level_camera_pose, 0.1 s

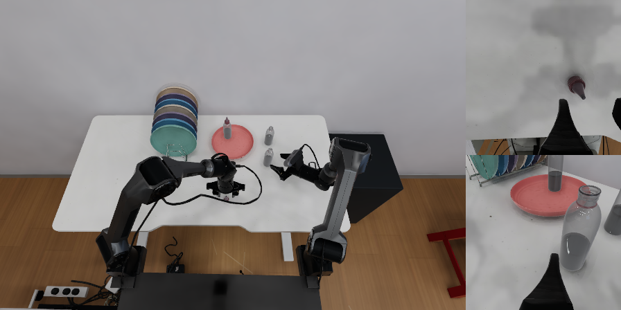R 190 946 551, -69 41 60, 65 0 76, 67. L -33 945 400, -1 100 0, 100 1 -4, 48. Camera 1011, -1 85 53, 100 1 0
R547736388431541560565500576067 L492736350499600500600501496048

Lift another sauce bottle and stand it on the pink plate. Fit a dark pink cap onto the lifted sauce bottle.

R548738386430540559564500577068 L492736350499600500600501496049
